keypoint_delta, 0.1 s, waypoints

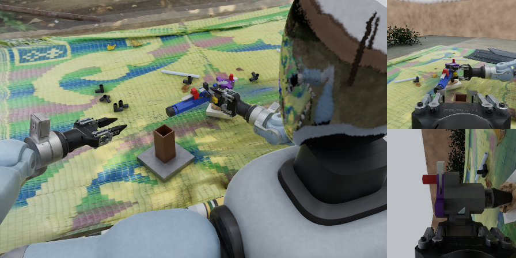R 66 783 1085, -74 0 67, 0 100 -1, 43. L -203 637 750, 64 25 72, 74 2 -67, 39. Camera 883, 0 66 75, 100 0 0

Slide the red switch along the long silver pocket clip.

R494448492501545501501459501 L503505497502502497496500503
